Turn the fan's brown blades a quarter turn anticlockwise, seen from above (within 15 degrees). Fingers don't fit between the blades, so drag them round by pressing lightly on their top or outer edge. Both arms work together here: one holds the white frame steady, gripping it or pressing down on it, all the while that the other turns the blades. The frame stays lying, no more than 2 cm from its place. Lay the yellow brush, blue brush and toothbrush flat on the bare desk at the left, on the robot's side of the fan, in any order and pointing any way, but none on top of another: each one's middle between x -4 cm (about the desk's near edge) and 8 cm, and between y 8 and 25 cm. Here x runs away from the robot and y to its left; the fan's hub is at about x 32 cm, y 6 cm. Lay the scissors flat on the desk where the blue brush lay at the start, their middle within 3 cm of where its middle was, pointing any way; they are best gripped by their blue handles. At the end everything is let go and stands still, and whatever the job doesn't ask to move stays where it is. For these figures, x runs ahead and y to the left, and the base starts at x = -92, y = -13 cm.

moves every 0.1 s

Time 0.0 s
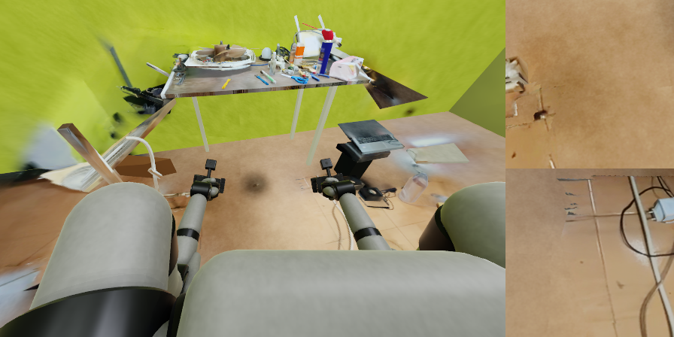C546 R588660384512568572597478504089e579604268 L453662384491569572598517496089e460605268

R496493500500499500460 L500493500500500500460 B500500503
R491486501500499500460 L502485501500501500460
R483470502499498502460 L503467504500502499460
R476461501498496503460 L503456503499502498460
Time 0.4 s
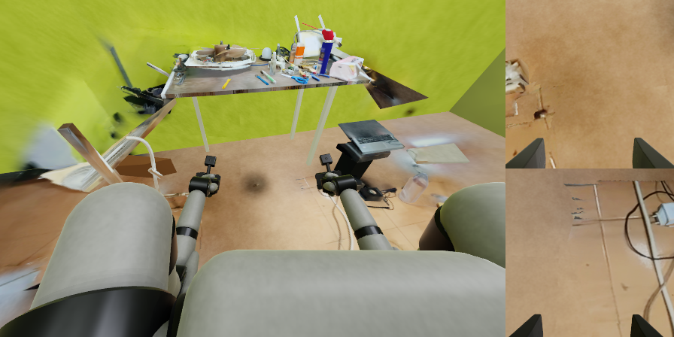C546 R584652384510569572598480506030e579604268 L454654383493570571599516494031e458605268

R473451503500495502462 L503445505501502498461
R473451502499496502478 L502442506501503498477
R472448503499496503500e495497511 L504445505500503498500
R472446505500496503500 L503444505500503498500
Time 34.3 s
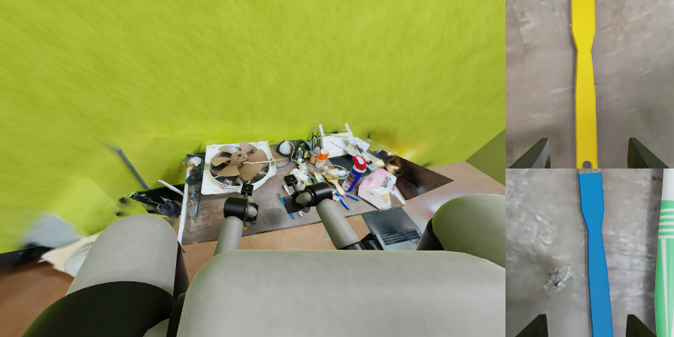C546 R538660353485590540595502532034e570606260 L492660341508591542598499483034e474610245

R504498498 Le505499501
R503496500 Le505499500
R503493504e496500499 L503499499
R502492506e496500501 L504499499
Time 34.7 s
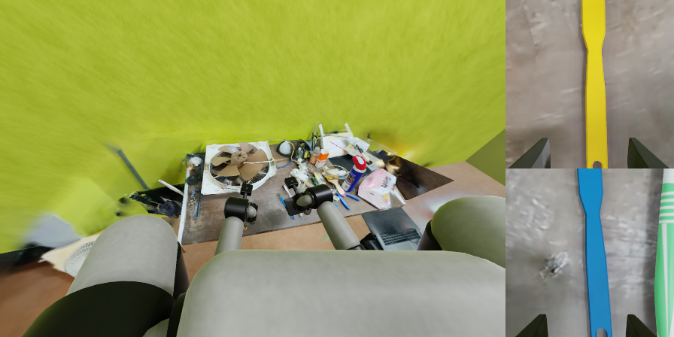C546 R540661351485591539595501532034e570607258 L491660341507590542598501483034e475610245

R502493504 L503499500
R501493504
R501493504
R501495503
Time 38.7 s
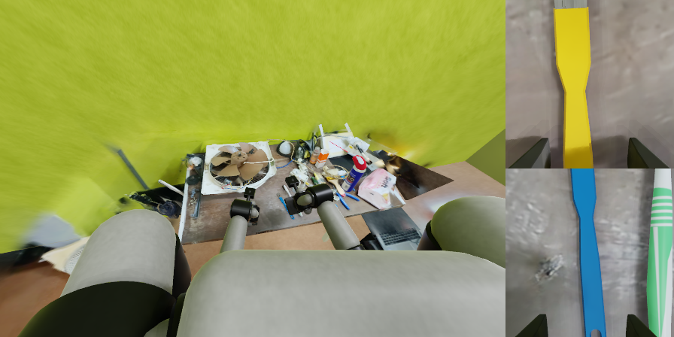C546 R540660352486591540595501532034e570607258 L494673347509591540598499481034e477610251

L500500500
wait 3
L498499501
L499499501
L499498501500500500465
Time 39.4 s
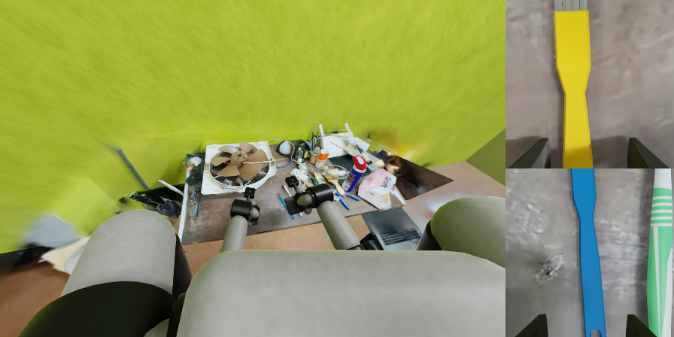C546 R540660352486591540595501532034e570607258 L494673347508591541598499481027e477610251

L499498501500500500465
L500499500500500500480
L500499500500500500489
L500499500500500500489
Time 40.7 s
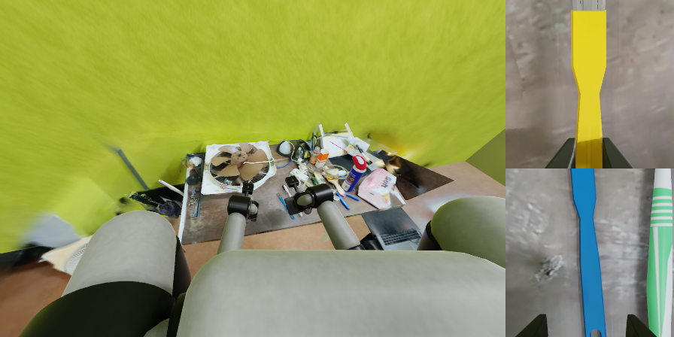C546 R540660352486591540595501532034e570607258 L491664346507591542599500483011e476610249

L473487490499495500490
L473493492500495499490
L470497493500494498490
L464499493499493500490
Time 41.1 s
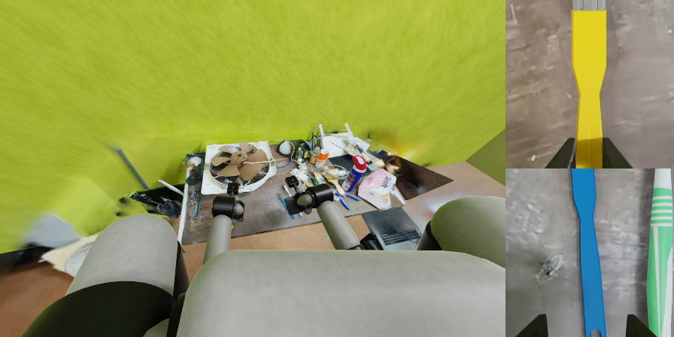C546 R540660352486591540595501532034e570607258 L479662344503590542600501491011e473611246

L468498493499494499490
L469498494500494498490
L466499493500494499490
L469498494500494499490
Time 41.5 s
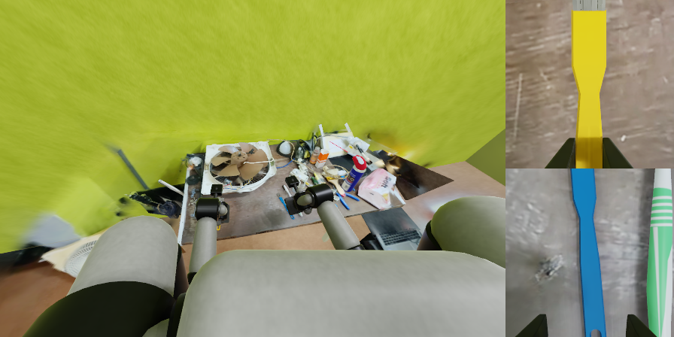C546 R540660352486591540595501532034e570607258 L463661341498591542600501502011e471611243

L468497495500494499490
L468497495500494499490
L471503495500495499490
L477507496500496499490
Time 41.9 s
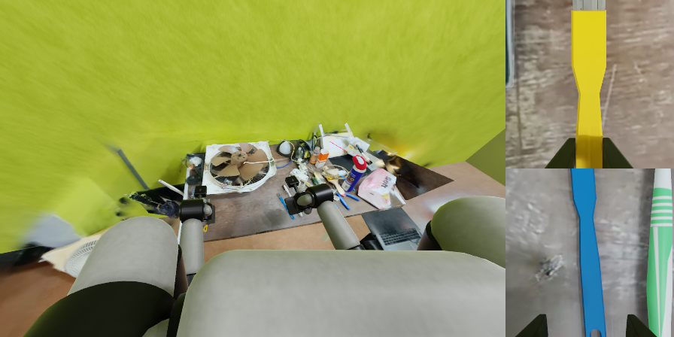C546 R540660352486591540595501532034e570607258 L449661339494591542599501511011e469611243

L485508497500497499490
L495512498e494498499
L501515500e495498499
L499515499
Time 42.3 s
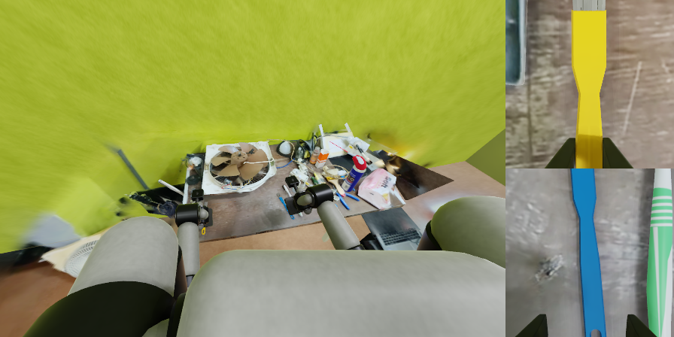C546 R540660352486591540595501532034e570607258 L447667339495591542599499513011e467610242

L498507499
L499505500
L499506500
L499508499
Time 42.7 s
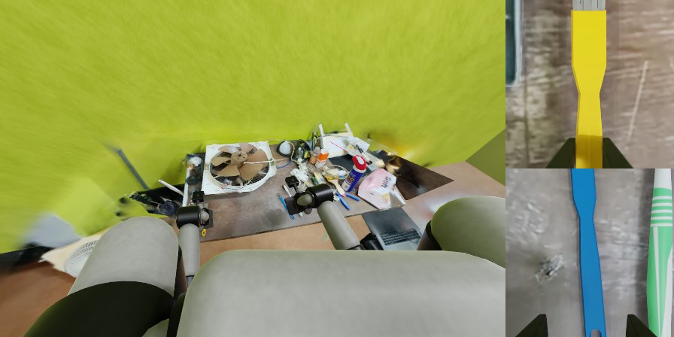C546 R540660352486591540595501532034e570607258 L447669339495591542599499513011e467610242

L499507499
L499508499
L499508499
L499505499
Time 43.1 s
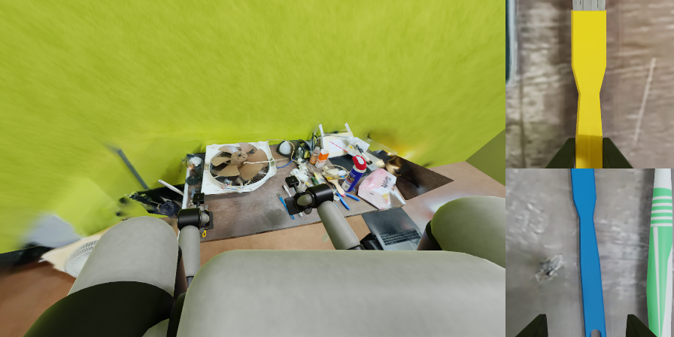C546 R540660352486591540595501532034e570607258 L447672339495591542599499512012e467610242

L499502500500500500516
L499500500500500500516
L499500500500500500514
hold
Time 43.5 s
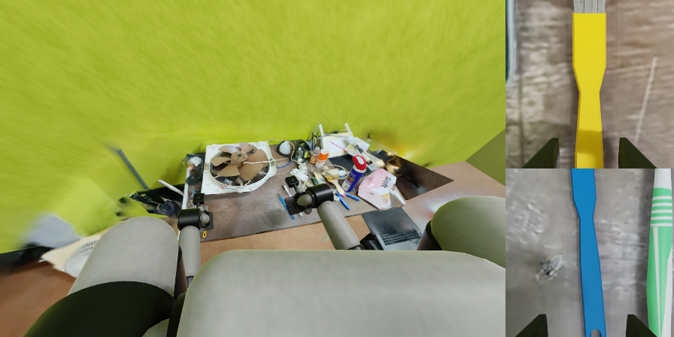C546 R540660352486591540595501532034e570607258 L447672339495591542599499512026e467610242

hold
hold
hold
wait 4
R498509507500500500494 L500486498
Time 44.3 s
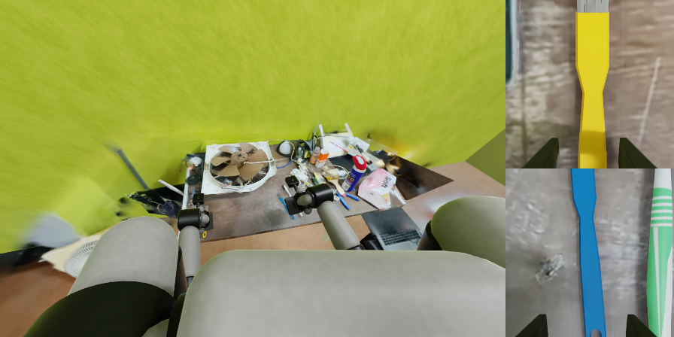C546 R540661352486590540595501532033e569607259 L447672338495591542599499513026e467610242

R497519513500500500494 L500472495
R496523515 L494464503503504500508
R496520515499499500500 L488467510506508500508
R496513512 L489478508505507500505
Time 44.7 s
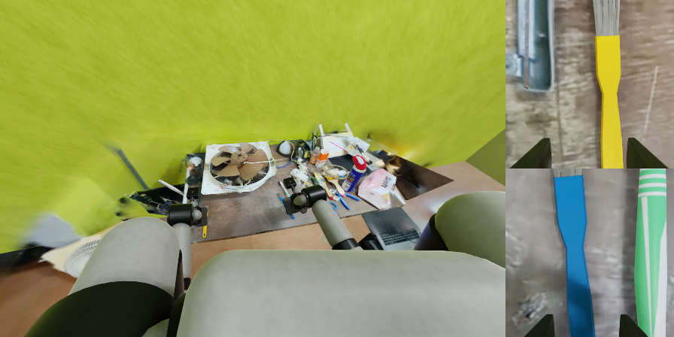C546 R540669357486591539595501531028e568606264 L443661339497589546600500508034e462609240

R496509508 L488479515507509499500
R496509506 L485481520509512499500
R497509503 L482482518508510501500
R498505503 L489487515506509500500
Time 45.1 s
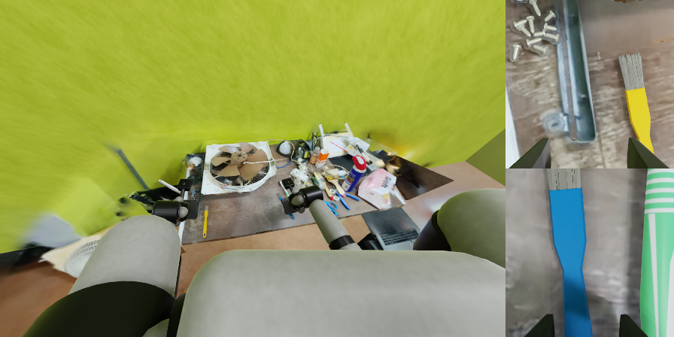C546 R539673359486591539595501531028e567605266 L437654346503583555600500494034e452607240

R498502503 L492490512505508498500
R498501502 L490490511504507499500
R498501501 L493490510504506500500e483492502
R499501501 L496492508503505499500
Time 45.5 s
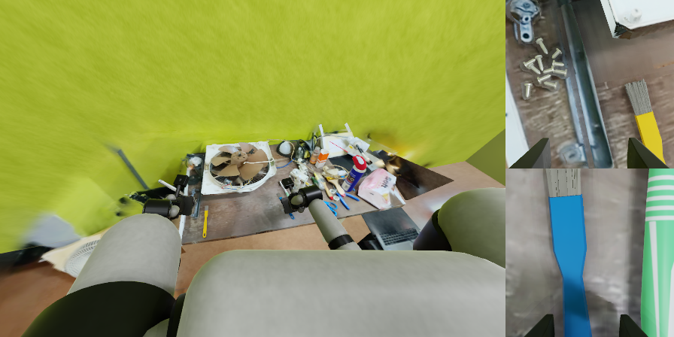C546 R539673360486591539595501531028e566605267 L433651350509580560599499485034e446604240

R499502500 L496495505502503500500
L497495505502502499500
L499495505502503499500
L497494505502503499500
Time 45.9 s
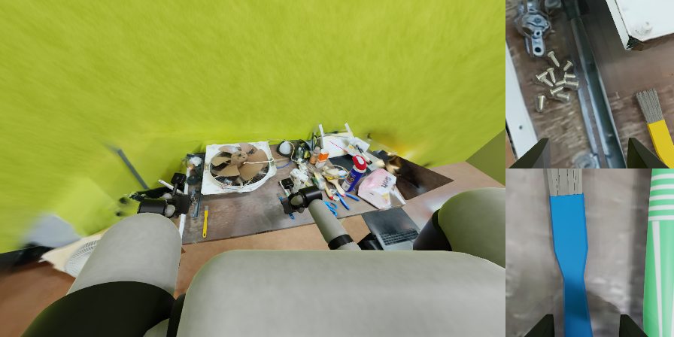C546 R539673360486591539595501532028e566605267 L431650352511578561598500483034e444603240

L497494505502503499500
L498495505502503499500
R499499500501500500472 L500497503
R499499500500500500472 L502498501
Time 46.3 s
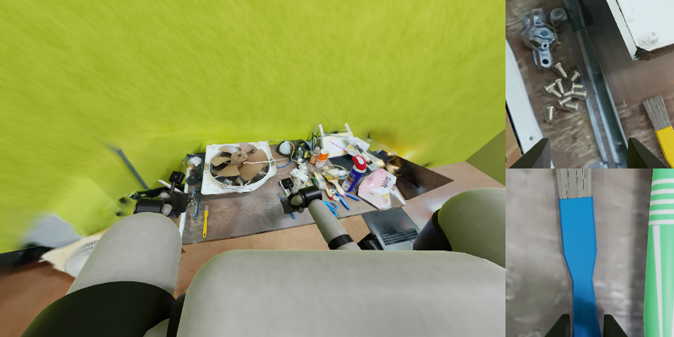C546 R538673360486591540595501532013e566605267 L430649353513577563598501479034e443603241

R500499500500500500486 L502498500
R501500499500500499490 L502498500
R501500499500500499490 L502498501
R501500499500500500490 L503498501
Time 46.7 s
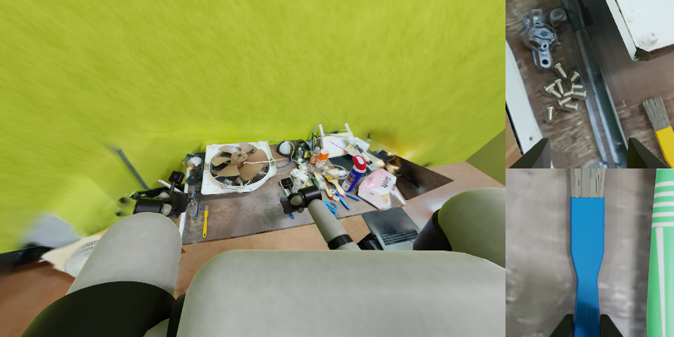C546 R538673360486591540595501532011e566605267 L430648353513577563598500479034e442602241

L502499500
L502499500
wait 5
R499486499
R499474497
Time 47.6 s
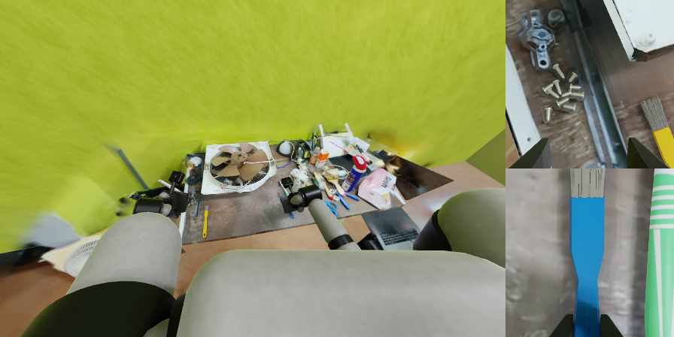C546 R538672360486590540595501532011e566605266 L430648353514577563598500479034e442602241

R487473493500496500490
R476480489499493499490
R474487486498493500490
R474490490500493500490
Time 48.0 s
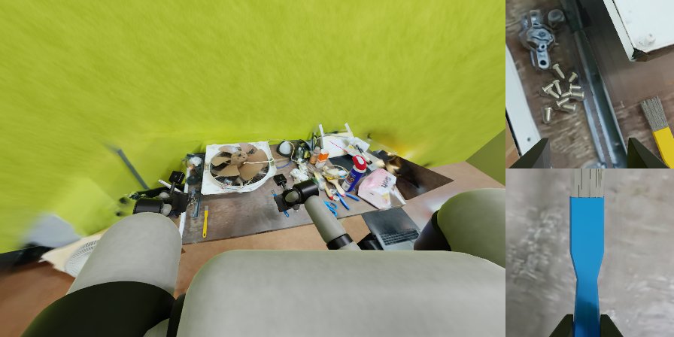C546 R529662357482590539591501540011e566605266 L430648353514577563598500479034e442602241

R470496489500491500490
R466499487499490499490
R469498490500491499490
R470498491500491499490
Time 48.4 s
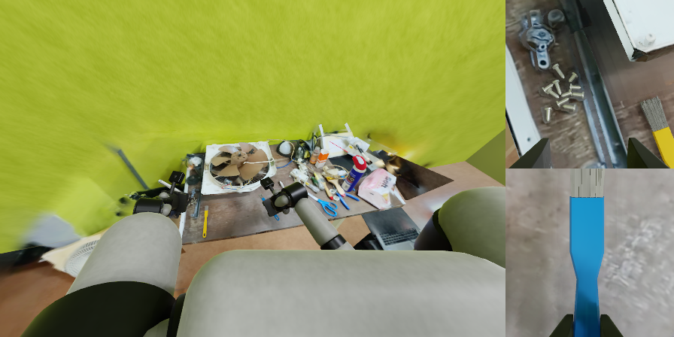C546 R515662351476591535585502552011e565605267 L430648353514577563598500479034e442602241

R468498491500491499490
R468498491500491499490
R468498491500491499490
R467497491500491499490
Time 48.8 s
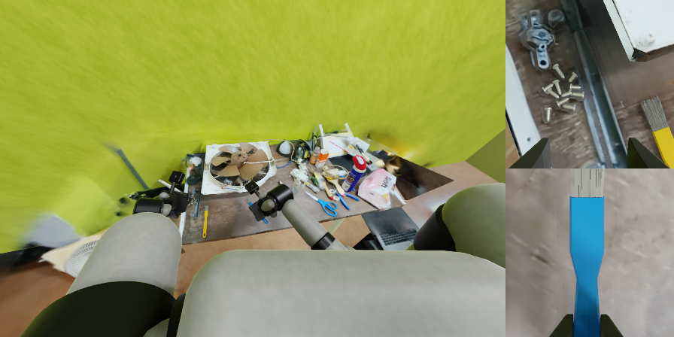C546 R501662346473591531577501563011e562604270 L430648353514577563598500479034e442602241

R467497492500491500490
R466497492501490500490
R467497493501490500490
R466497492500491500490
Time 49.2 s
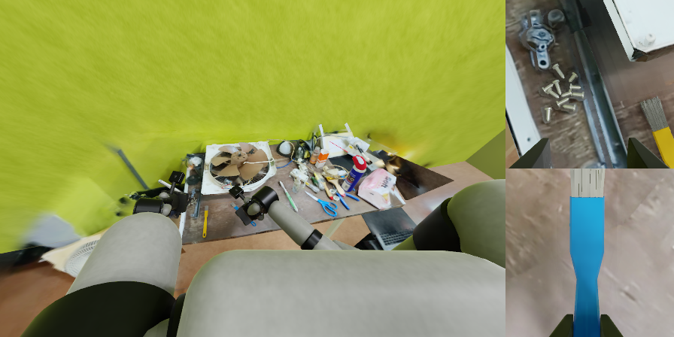C546 R488662342469591528568501573011e558602274 L430648353514577563598500479034e442602241

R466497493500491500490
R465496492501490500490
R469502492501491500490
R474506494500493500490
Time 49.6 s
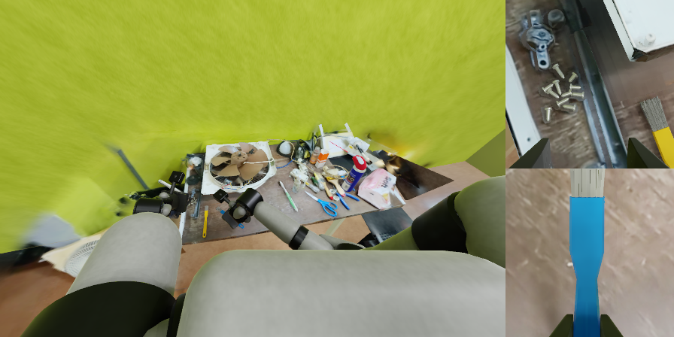C546 R475663338465591524558501581011e552600277 L430648353514577563598500479034e442602241

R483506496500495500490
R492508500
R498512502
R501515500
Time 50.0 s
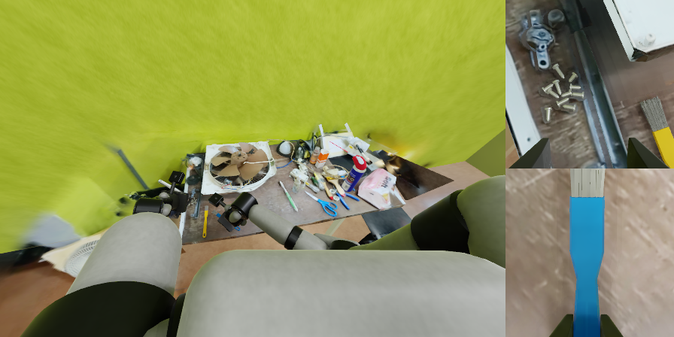C546 R471667337464591523556501583011e550599279 L430648353514577563598500479034e442602241

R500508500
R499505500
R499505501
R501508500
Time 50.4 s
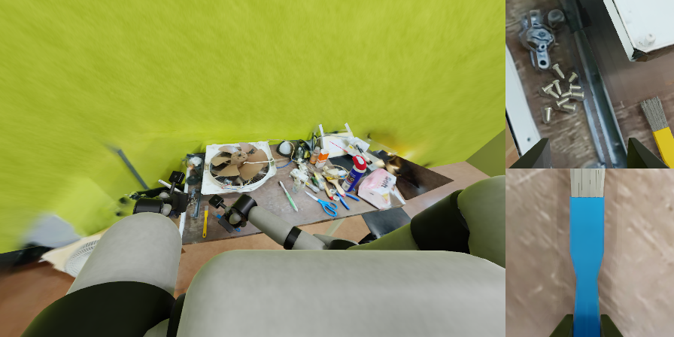C546 R471669337464590523555500583011e549599279 L430648353514577563598500479034e442602241

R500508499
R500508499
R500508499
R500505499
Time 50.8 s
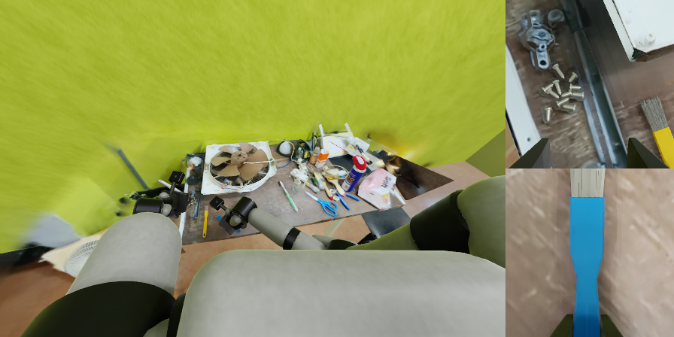C546 R471672337464590523555500583011e549599279 L430648353514577563598500479034e442602241

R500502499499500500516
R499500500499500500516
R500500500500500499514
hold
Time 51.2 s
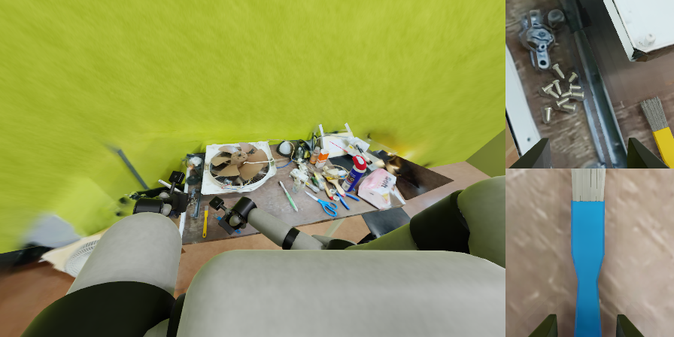C546 R471672337464590523555501583026e548599279 L430648353514577563598500479034e442602241

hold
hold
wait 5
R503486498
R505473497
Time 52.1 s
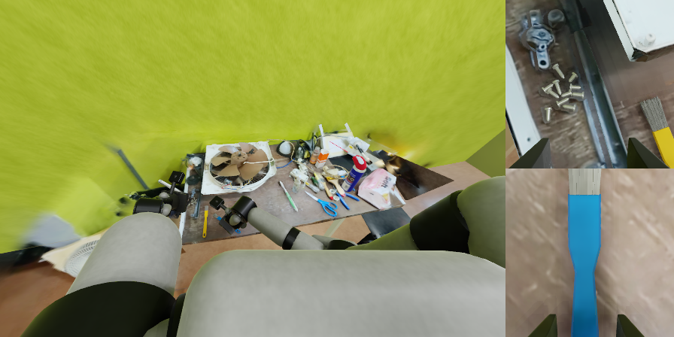C546 R472670337465591523556500583026e549599278 L430648353514577563598500479034e442602241

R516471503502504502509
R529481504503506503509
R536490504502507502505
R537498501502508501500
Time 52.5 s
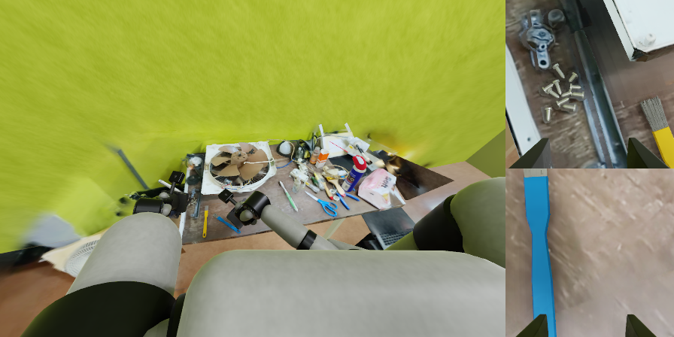C546 R480662339464589529560499580034e557601275 L430648353514577563598500479034e442602241

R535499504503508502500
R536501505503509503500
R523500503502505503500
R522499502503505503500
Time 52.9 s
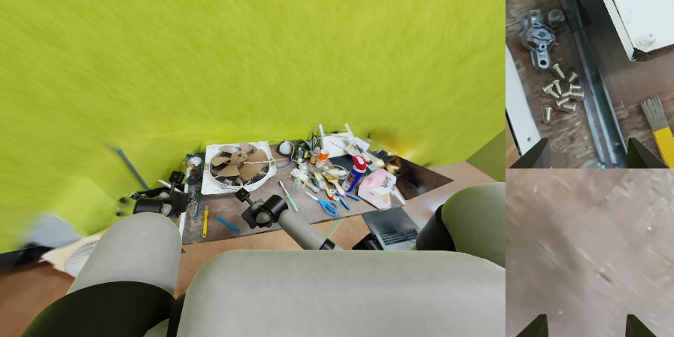C546 R495663342466587536569497572034e566603267 L430648353514577563598500479034e442602241

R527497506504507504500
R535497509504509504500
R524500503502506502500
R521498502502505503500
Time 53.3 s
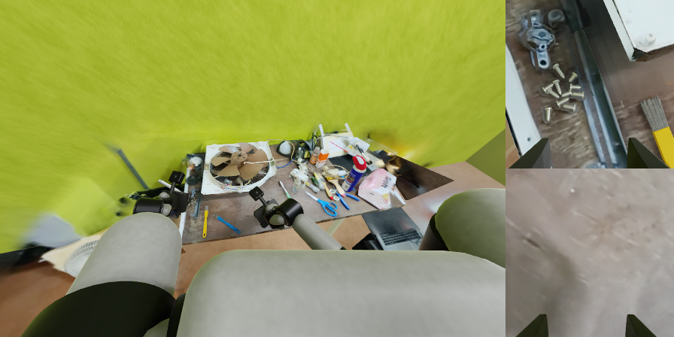C546 R506663344467584543576497565034e572604261 L430648353514577563598500479034e442602241

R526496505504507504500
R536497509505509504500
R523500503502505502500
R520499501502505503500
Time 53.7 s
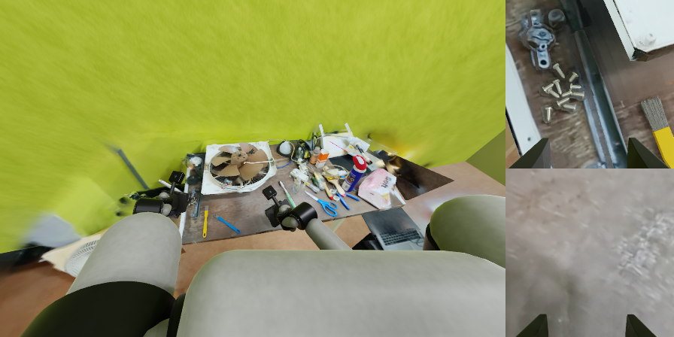C546 R517663347469581550582497557034e576605255 L430648353514577563598500479034e442602241

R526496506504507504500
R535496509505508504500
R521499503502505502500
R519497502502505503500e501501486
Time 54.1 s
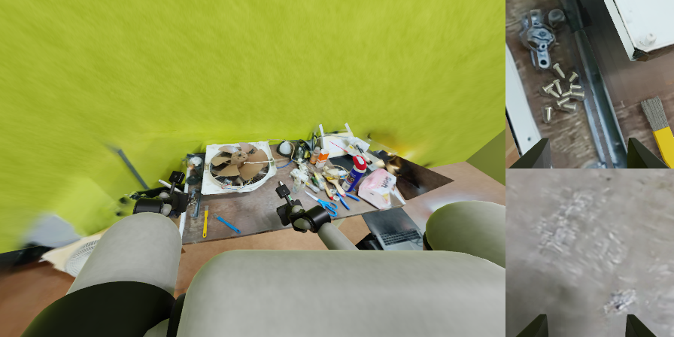C546 R529663349472578556587497548034e579605250 L430648353514577563598500479034e442602241

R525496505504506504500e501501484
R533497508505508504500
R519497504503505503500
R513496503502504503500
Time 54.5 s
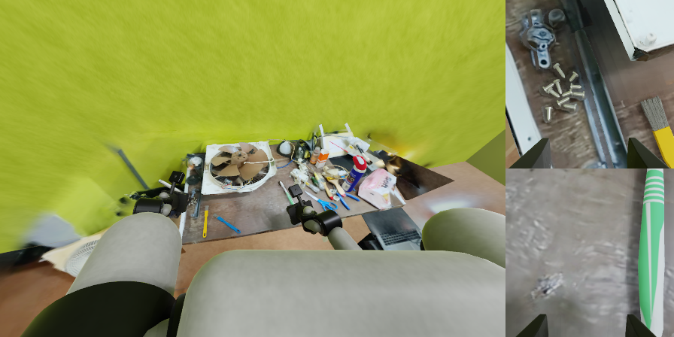C546 R540664352476575562592497540034e579605246 L430648353514577563598500479034e442602241

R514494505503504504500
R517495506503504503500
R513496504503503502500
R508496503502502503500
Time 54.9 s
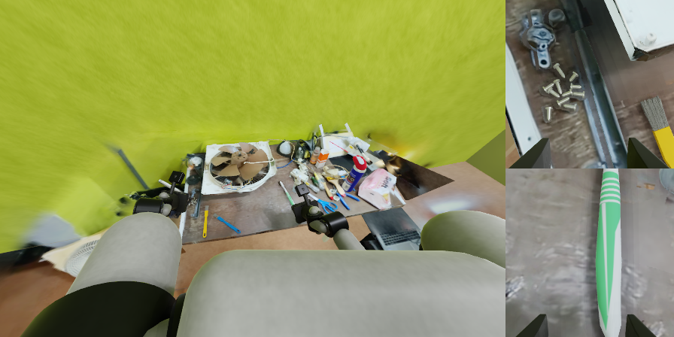C546 R546663353477572566594498534034e579606244 L430648353514577563598500479034e442602241

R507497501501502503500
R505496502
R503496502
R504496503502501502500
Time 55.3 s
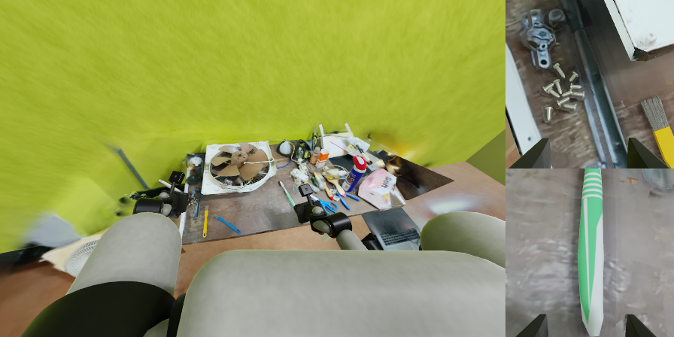C546 R548663354477571566594500533034e579606243 L430648353514577563598500479034e442602241

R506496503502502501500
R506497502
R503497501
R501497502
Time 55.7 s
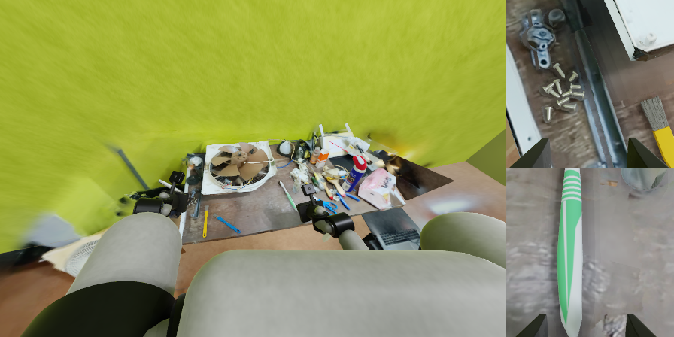C546 R551663354479570568595499531034e579606242 L430648353514577563598500479034e442602241

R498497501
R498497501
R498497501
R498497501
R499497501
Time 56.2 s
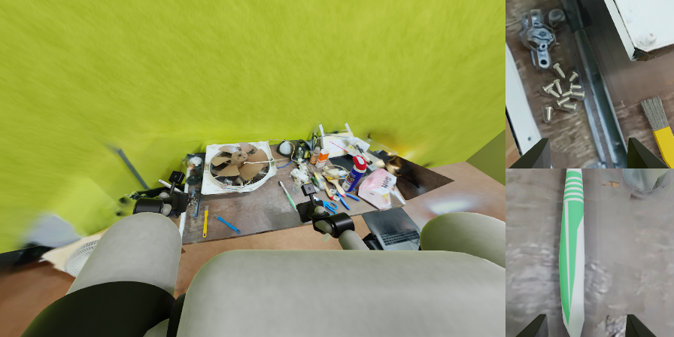C546 R551663354478570568595500531034e579606242 L430648353514577563598500479034e442602241

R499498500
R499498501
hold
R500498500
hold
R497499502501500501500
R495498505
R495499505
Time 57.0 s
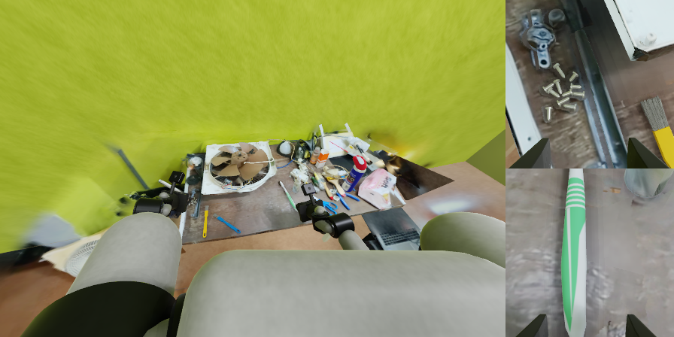C546 R550663355477569568595500531034e579606243 L430648353514577563598500479034e442602241

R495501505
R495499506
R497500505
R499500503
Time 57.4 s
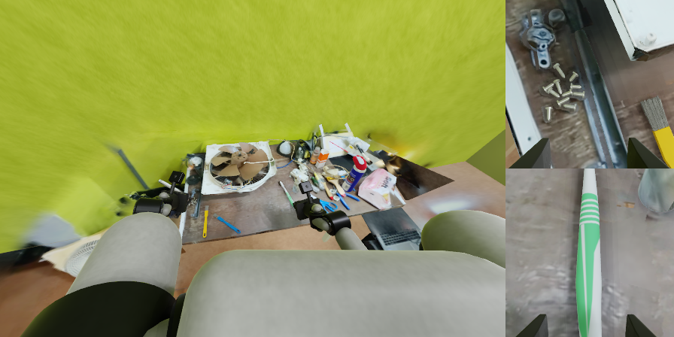C546 R548662357476569569595502531034e578606244 L430648353514577563598500479034e442602241

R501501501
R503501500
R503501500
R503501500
